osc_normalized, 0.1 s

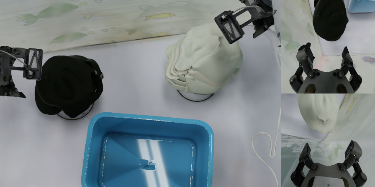R 611 -265 338, 13 22 -97, 89 41 21, 120. L 549 286 283, 13 -41 -90, -96 17 -22, 95. Camera 193 41 1269, 26 -4 -96, -14 -99 0

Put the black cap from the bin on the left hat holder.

[0.000, 0.000, 0.000, 0.000, 0.000, 0.000, -1.00, -0.024, -0.013, 0.030, -0.010, 0.013, 0.003, -1.00]
